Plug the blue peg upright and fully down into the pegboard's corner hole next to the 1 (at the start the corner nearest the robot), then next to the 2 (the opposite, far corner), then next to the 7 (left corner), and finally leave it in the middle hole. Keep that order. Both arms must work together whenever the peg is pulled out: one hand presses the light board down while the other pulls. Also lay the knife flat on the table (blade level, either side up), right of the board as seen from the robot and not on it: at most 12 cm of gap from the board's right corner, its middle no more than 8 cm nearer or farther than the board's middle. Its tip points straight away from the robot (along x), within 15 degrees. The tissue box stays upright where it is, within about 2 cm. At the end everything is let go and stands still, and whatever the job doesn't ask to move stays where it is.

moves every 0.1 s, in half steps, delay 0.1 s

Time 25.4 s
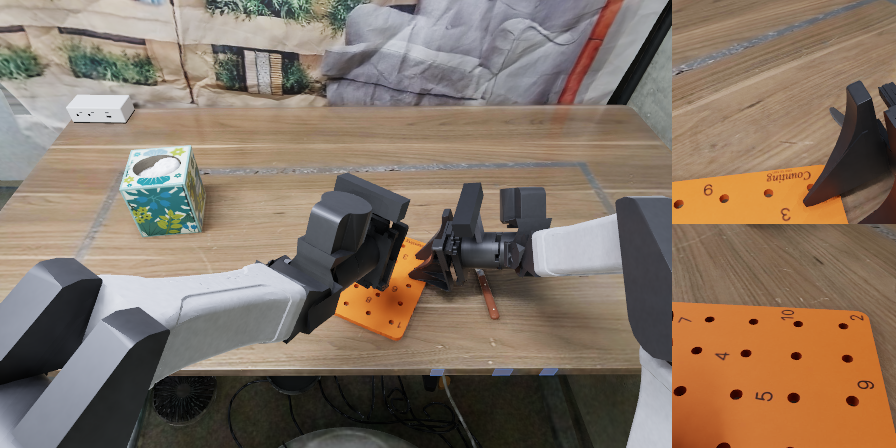C546 R529648366414537535537500593042 L514628354552540576582501443031

R506530481489502496500 L517496429504514498490
R506530481489502496500 L519498439505512496490
R506530481489502496500 L513498457507508495490
R506530481489502496500 L505498471508506493490
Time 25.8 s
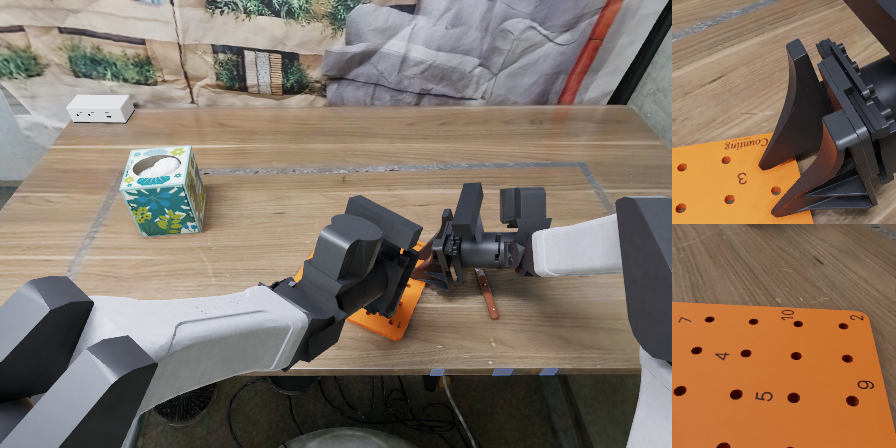C546 R529648366414537535537500593042 L517631344556543571578501438031

R506530481489502496500 L503492483509502492490
R506530481489502496500 L502490488509502492490
R507530479489502496500 L505486491512502491490
R507530479489502496500 L506490490511502493490
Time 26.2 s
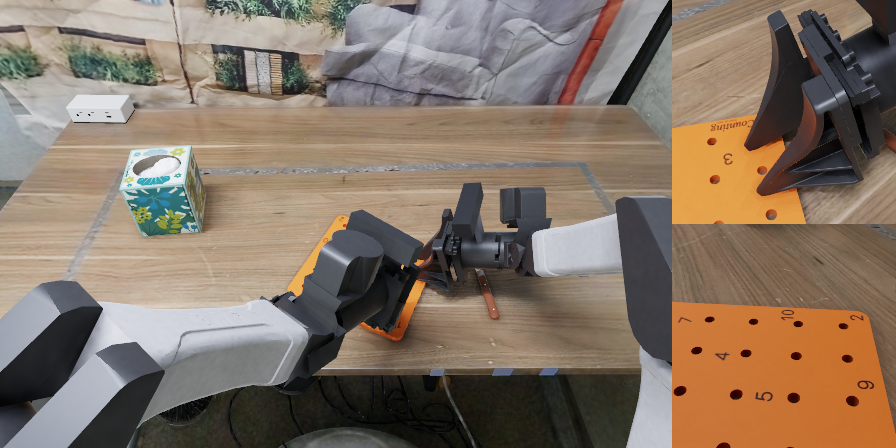C546 R529648366414537535537500593042 L517634341557543570577501437031

R507530479489502496500 L504494489509502492490
R506530481489502496500 L504498489508502493490
R506530481489502496500 L502502489508502493490
R506530481489502496500 L502500492507502495490
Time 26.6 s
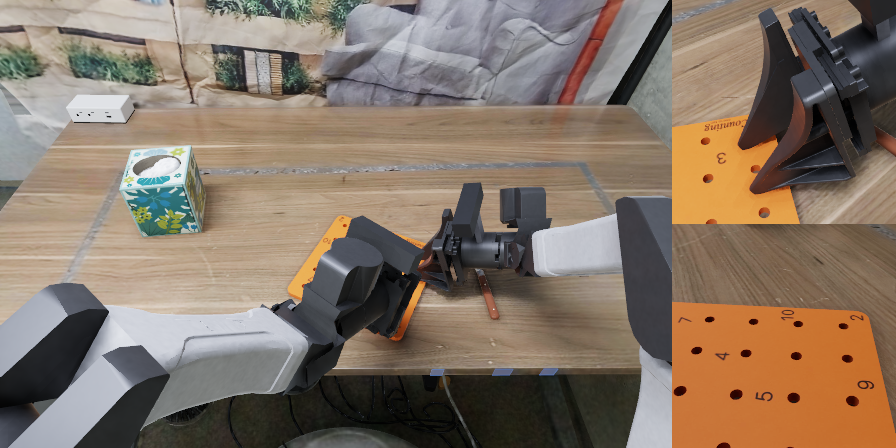C546 R529648366414537535537500593042 L517635340558541570577501436031

R506530481489502496500 L501498494506502494490
R507530479489502496500 L502496497506502494490
R506530481489502496500 L500498496505502496490
R506530481489502496500 L500498496505502496490
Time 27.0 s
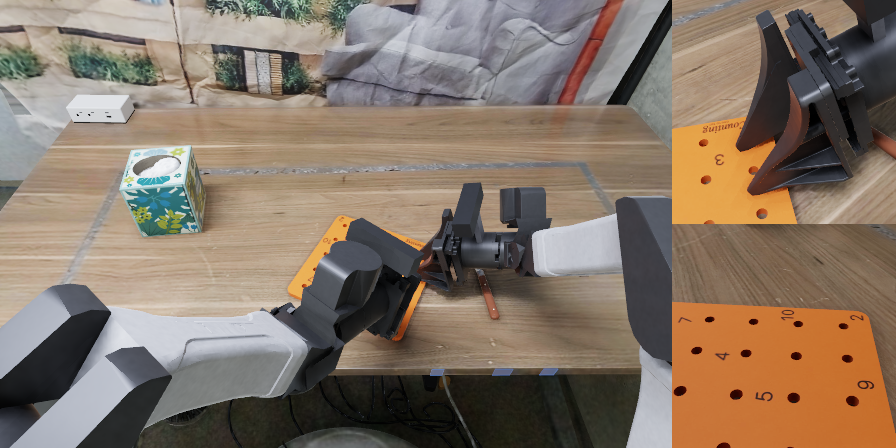C546 R529648366414537535537500593042 L518635340558540571577501436031

R507530479489502496500 L499500495
R506530481489502496500 L499500495
R507530479489502496500 L502496497
R506530481489502496500 L503492499
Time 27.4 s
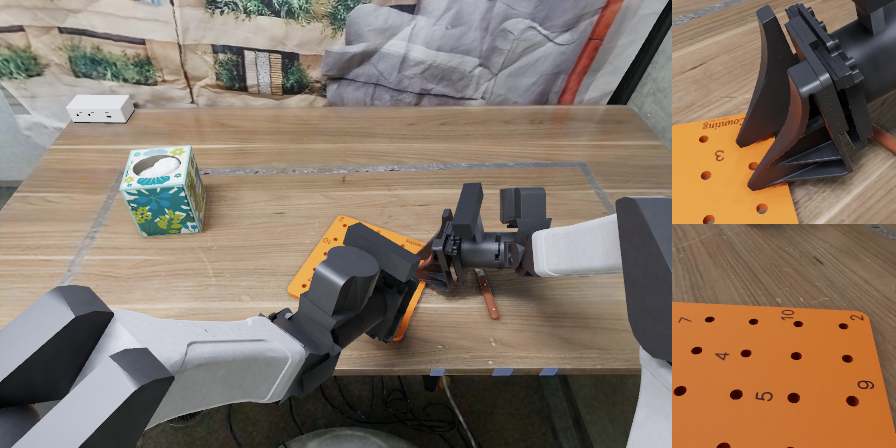C546 R529648366414537535537500593042 L517636339559539571577501436031

R506530481489502496500 L504492500
R506530481489502496500 L503496499
R506530481489502496500
R506530481489502496500
